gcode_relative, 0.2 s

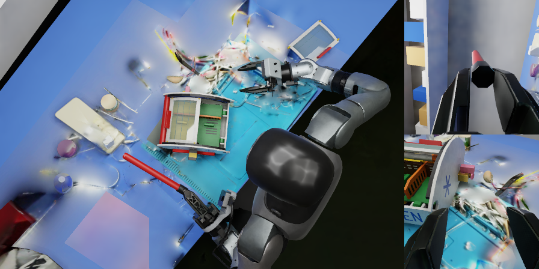R 231 -206 87, 77 58 -27, 60 -80 1, 52. L 188 139 164, 94 -24 26, 26 -3 -97, 20. Camera 130 154 1206, 10 -15 -98, -84 -55 0

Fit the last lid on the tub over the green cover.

T1 G91 G1 X-43.1 Y-63.8 Z-18.9 A3.1 B7.5 C-14.2 S52.7
T2 G91 G1 X0.0 Y0.0 Z0.0 A0.0 B0.0 C0.0 S0.0
